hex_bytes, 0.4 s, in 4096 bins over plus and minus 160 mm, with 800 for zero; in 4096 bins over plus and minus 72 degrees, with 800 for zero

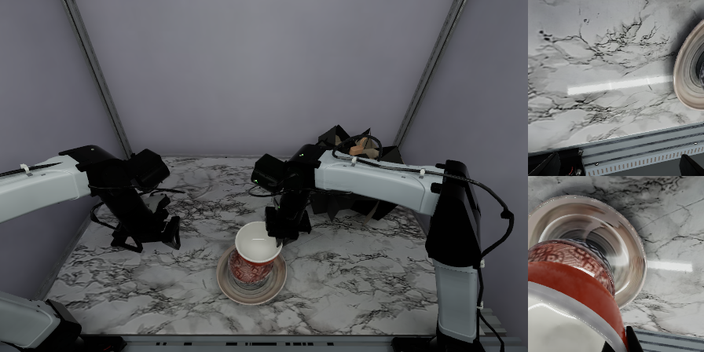R 52 532 376, -15 99 -4, 99 15 5, 8. L -237 513 347, 19 98 0, 98 -19 -3, 93. Camera 668, 1 64 77, 100 -2 0

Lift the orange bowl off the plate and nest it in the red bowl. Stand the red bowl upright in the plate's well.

8008077FE800800800FFF804801800800800800001
